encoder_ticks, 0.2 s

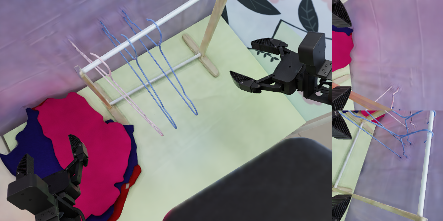R joints 59 -11 -39 -158 -25 35 26, 291 -305 361, 83 25 -49, 31 -95 4, 95. L joints 33 25 8 -155 34 50 15, 389 212 350, 88 -16 -44, -18 -98 0, 100. Camera 155 33 968, 22 -16 -96, -59 -81 0
2721,1927,1603,251,1763,2444,2349,95,2419,2330,2144,284,2432,2620,2214,100

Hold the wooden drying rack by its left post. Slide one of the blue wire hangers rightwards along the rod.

2712,1887,1695,290,1791,2340,2313,73,2473,2365,2046,380,2319,2383,2177,88
